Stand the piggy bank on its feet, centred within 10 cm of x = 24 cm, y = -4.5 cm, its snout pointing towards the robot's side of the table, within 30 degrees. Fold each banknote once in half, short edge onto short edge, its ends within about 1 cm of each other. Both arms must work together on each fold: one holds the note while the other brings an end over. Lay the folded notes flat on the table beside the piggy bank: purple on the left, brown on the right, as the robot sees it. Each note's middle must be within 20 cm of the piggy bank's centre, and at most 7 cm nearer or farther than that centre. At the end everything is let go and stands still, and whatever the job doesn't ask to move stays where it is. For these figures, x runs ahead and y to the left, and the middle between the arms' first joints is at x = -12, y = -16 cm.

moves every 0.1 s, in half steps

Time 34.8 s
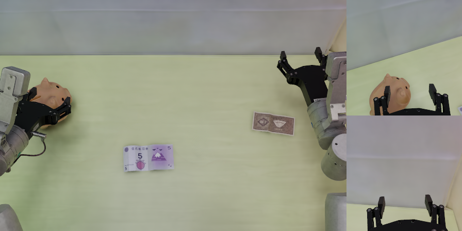C573 R568712351488528595599500512071e576707208 L432715327523560577596499471071e438707208

L508506496498506500500
L517510491496512502500
L531522482492526504500
L543530474490536505500
L550542467487544509500
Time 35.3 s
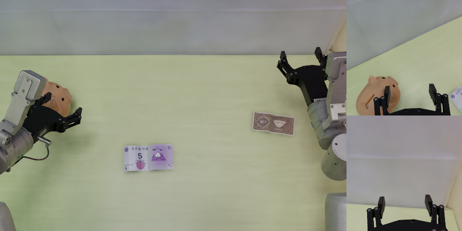C573 R568712351488528595599500512071e576707208 L440719323538565566587500451071e430704208

L562548461485552511500e412462501
L564550457483556513500e405454511
L559552455485556517500
L562546461489556515500
L564546461489556517500e447458549
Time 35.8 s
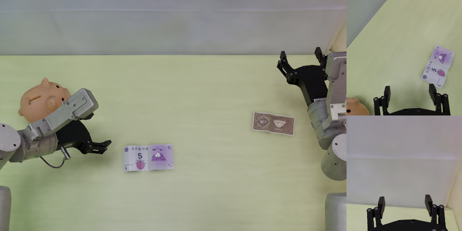C573 R568712351488528595599500512071e576707208 L458732311555577532551500414071e413695213

L564544463491556518500e451456555
L560546463495556520500
L556538467497548516500
L548530473497540514500e491478552
L535520484498528508500e486474543
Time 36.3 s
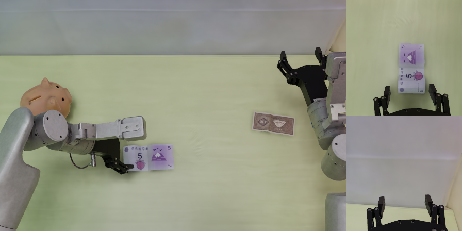C573 R568712351488528595599500512071e576707208 L472742302552585505510500401071e408688226

L516514493500518506500
L506506496500508504500
L504500498
hold
hold
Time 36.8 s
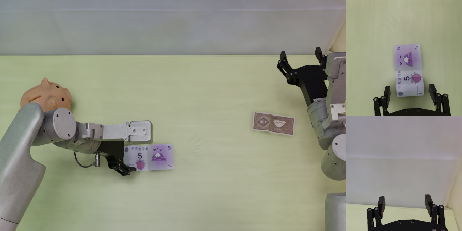C573 R568712351488528595599500512071e576707208 L473743302550587502505500400071e407687229

hold
L510502501
L518506501
L536512500
L548518501e503494522
L550522501e501490524
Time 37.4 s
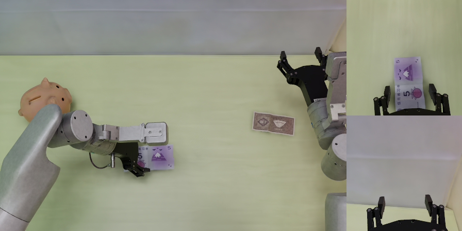C573 R568712351488528595599500512071e576707208 L482746302550586502505500400071e409688232

L536526502502500502500
L526532499
L514536499
L504534498e498492508
L502528498e491488510
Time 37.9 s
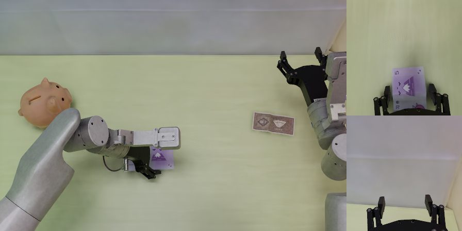C573 R568712351488528595599500512071e576707208 L487754302551586503505500400071e411688234

L492518502
L496510500
L498504500
hold
L500502500500498500488
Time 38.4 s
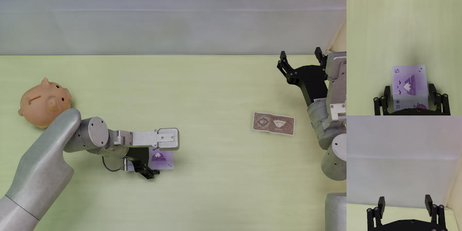C573 R568712351488528595599500512071e576707208 L487755302550586503505501400069e411687235

L500502500500498500488e491488510
L498504498500500502492e491486510
L494504500
L494504500
L494504500
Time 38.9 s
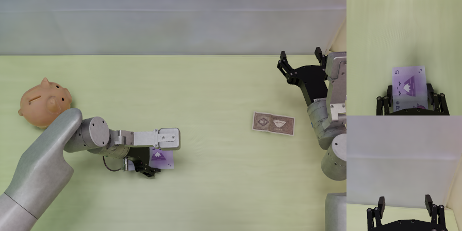C573 R568712351488528595599500512071e576707208 L487755302550587503505501400061e410686236

L496504500
L496504500
L498504500
L498504498
L498504500
L498504500
L498504498
L498504500
L498504500
L498504498
R493500488 L498496500
R485502475502498500500 L498490500
R469504450506496500460 L514472505500498500500
R460508430506496500460 L529456512500496498500
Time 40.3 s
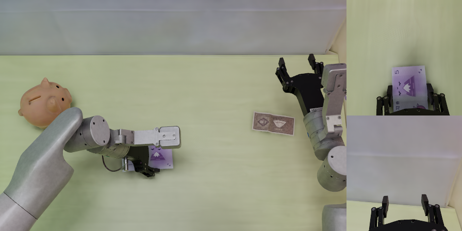C573 R564711344487524596599500514050e576707200 L487753302548587503508500400061e410685237

R447514407506496502460 L555440521502494496500
R440514393508494502460e508476388 L569432526502492498500
R436518386508494502472e516464387 L585428529502492496500e535494552
R436518386506494500489 L592428533502492496500e545494559
R436518386506492502500 L592428535504490498500
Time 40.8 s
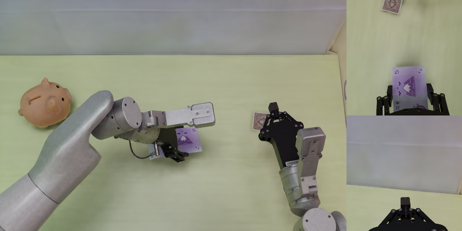C573 R549712318482514597598500519000e576700175 L505738309548587508518499402061e419685247

R436516388508492502500 L594428533504490498500
R429518404504492502500 L590432531502490498500
R422516420502490502500e512464455 L586432531502490498500
R412506453504488502500e513488489 L571444526502494498500
R403506477502482500500 L557454519502496498500
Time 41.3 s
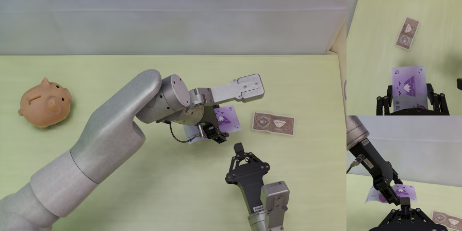C573 R528714299472509596596499528000e576693163 L524724316547587513527500404061e434684258

R409502509500484500500 L539468514
R418500532500486502500 L532474510502498498500
R439494547502490502500 L516484507
R459494552502494500500e499536564 L510488501
R478494541e511526553 L506494498
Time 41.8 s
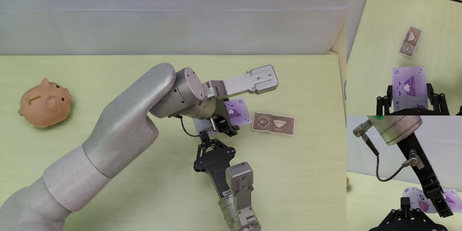C573 R513715307464509593593500536000e573700174 L529721318547587515529501404061e439683261

R488496529 L506494496
R495500516 L506494498e494492506
R498498506 L506494498e492490508
L496496504
L502496498
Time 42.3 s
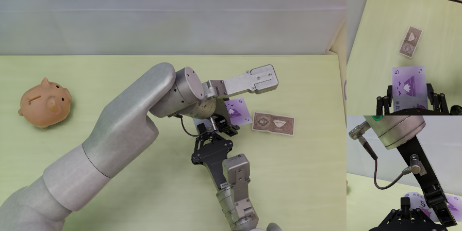C573 R512714310463509593593500537000e574702178 L529720318547587515529501404061e439683261

L506496496
L504498498
Le492492504
Le490492505
Le490490505
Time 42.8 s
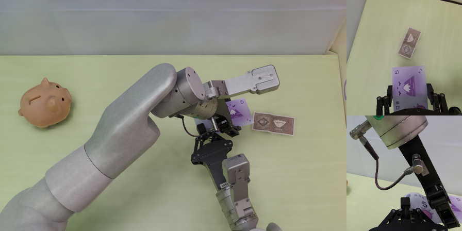C573 R512714310463509593593500537000e574702178 L529720318548587515529500404061e440684261

Le490490505
Le490490505
Le490490505
Le488490505
R504512500500498500500
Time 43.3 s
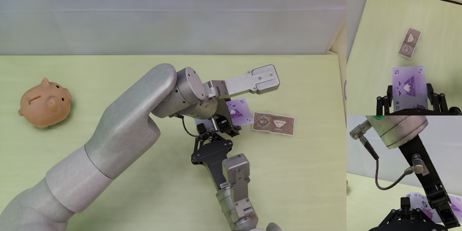C573 R512714310463509592593500537000e574702178 L529720318548587515529500404061e440684260

R508522500
R514544503
R512556503e519504515
R518562505e521504519
R522558507
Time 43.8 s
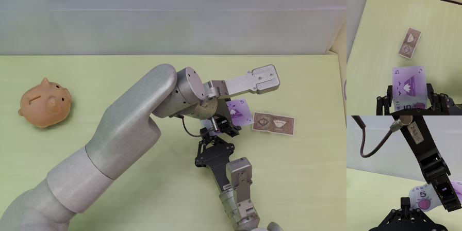C573 R514726311462508592593500538000e577702181 L529720318548587515529500404061e440685260

R534550510
R543542512
R553528517
R557516519
R559496519
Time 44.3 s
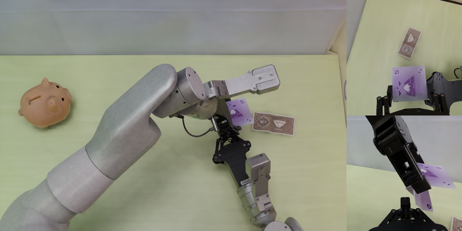C573 R526733315462509592593501538000e581702183 L529720318548587515529500404061e441685260

R557484517
R541478512
R530480508
R514490503
R506498500
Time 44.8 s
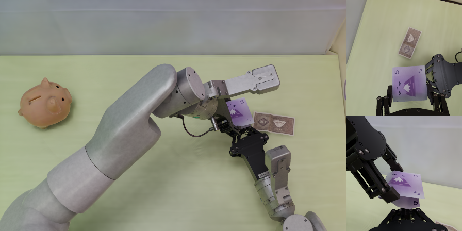C573 R534729317462508592593500538000e586701183 L529720318548587515529500404061e441685260

hold
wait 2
R507502488
R511504481
R516504471
R520502467498504500500
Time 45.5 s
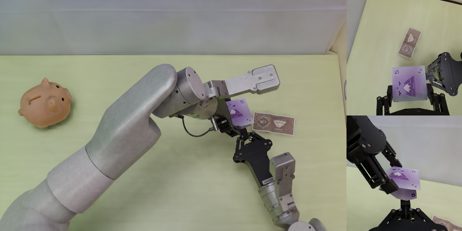C573 R536729313463509592593500537000e587699180 L529720318548587515529500404061e440685260

R532494468498514500500 L486504497
R540486470498520500500 L474508493500504500500
R543474480498526502500 L447518487500508500500
R549466491498532500500 L427524484500510500500e425488480
R550460497500534500500 L405532481498512502500e407482471
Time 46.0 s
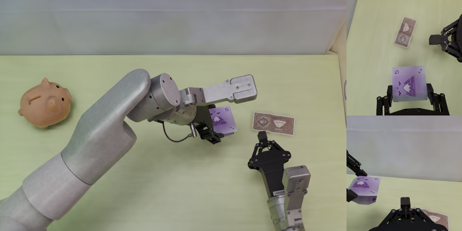C573 R547723309485510598599499515000e584696170 L518723314550586511522500402061e429684256

R550460497500534502500 L389534480502514504500
R556458503500530502500 L387536474500514502500
R564456507500526502500 L389536472498514500500
R573454516500518500500 L387536476498514500500e420464454
R579456522502512500500 L387536476500514502500e424456458
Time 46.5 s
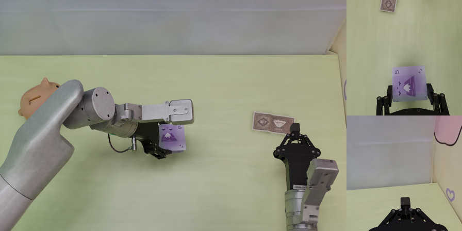C573 R564713311507511599600500493000e579695167 L490732307551586503506500400061e408678244

R575458526504506498500 L383538480500514504500
R567462526 L385538474498514502500
R549470519 L385536474498512502500
R531478514502502498500 L385536474500512502500
R514488507 L387536476500514502500e463458472
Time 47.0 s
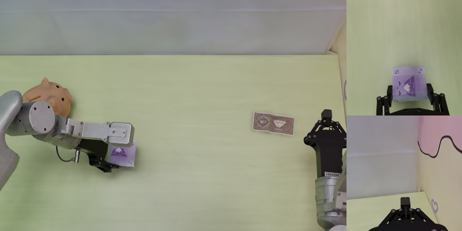C573 R577706315509510599600500491000e583696170 L462741300551586496491501400061e396670233

R504494504 L387536474498514502500e469460478
L399536482500510504500
L417536483498508502500
L445536485498506500500
L462534492
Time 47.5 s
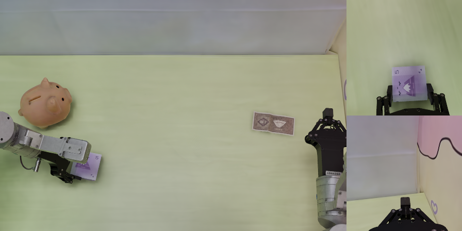C573 R577705316509509599600500491000e583696170 L442749296550586491481500402061e392665230

L482524495e498490508
L494516498e497488512
L494504504500500502510
L496500504500500502510
L498492504500500500507
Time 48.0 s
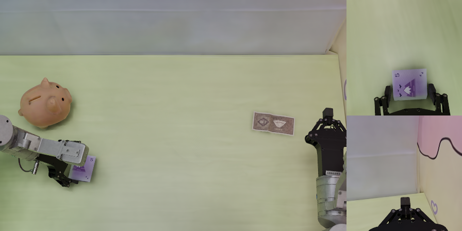C573 R577705316509509599600500491000e583696170 L441752295549587490481500402069e392664232

L498484502
L502476502504510508472e493476510
L504472502505520516472e495472516
L510482503513538527482
L514494501516552535500
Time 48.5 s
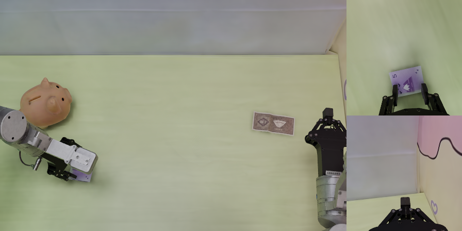C573 R577705316509509599600500491000e583696170 L441748295532594487461500408043e392660235

L520500499520558535500
L518506503524558535500
L512516499523550527500e507486522
L510522499519542521500e503486518
L498526500513524515500
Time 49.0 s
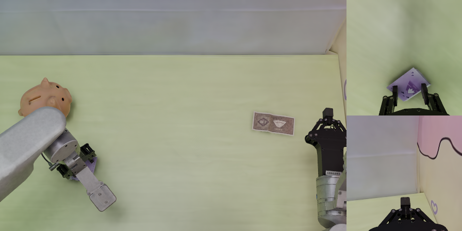C573 R577705316509509599600500491000e583696170 L443752295501600499425500434043e394659241

L506530498506512504500
L500524498
L498516498
L498508500e499486510
L498504500e499482510
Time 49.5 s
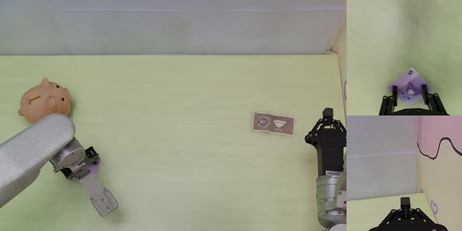C573 R577705316509509599600500491000e583696170 L444756295500600500422500437043e395659242

L498488500
L498474500
L498464502
L498462504
L498478504
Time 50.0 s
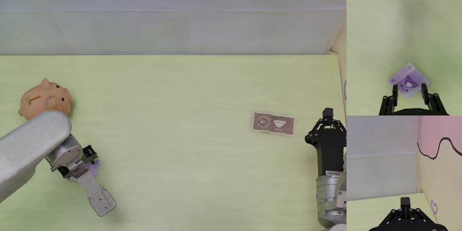C573 R577705316509509599600500491000e583696170 L444750295500600500422500437043e393656242

L500492504e498486504
Le500488506
L498498504
hold
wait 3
L512498505498494498500
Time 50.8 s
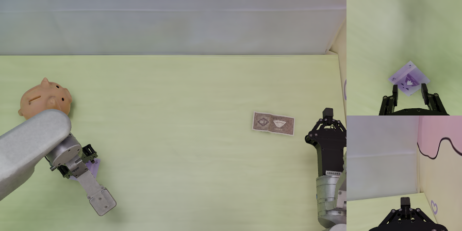C573 R577705316509509599600500491000e583696170 L444749295500600500423500436043e394655243

L524498507496492496500
L549496517494488494528
L569496522491480489528
L593494529489476485518e545508559
L602494532489472485500e553506563
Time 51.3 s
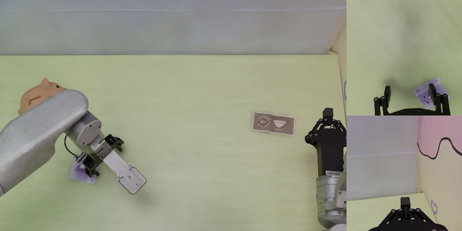C573 R577705316509509599600500491000e583696170 L461749299511599492436500423070e401658252

L606492538491474485500
L608494534489474483500
L610496534489472483500
L610498532489470481500
L611496530491470481500
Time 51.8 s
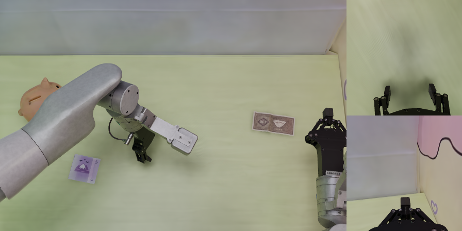C573 R577705316509509599600500491000e583696170 L489747308529595488459500409070e416664263

L609496530493470482500e555516527
L611496528493472480500e555518523
L606496532495472482500
L611496528495472480500
L611496526495472478500
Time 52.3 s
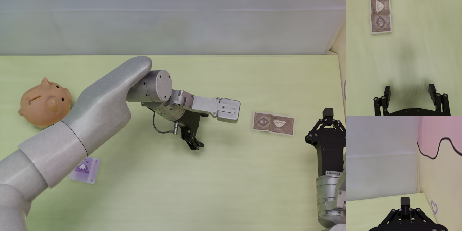C573 R577705316509509599600500491000e583696170 L518745317549587494486501401070e431670267

L609496528497470478500
L609496526497470480500
L597498521497476482500
L585498519499480484500
L559500513499484488500e541528486
